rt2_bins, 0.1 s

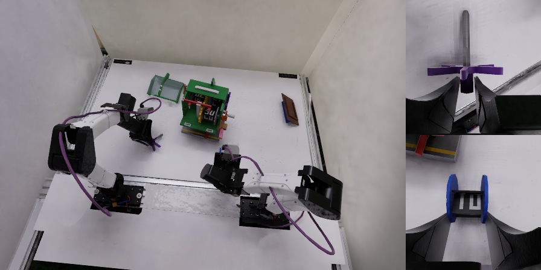R 178 -129 54, 86 1 -51, 1 -100 -1, 52. L 234 220 51, 12 -47 -88, -20 -88 44, 25. Camera -161 -50 922, 47 3 -88, 10 -99 2

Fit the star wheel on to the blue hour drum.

0 128 128 128 128 128 128 223 128 128 128 128 128 128 255
